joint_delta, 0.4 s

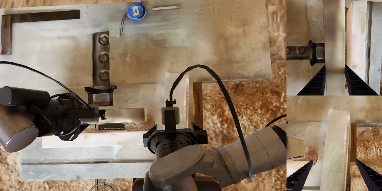R joints -80 -29 81 -126 -45 98 20, 299 -10 97, 48 1 -88, 6 -100 2, 102. L joints -40 81 -35 -116 92 73 136, 324 240 128, 2 -31 -95, -100 -3 -1, 40. Camera 305 -5 873, 11 11 -99, 0 -99 -11

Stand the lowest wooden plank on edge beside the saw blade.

R486512531511493495587501 L500500500500499500500483
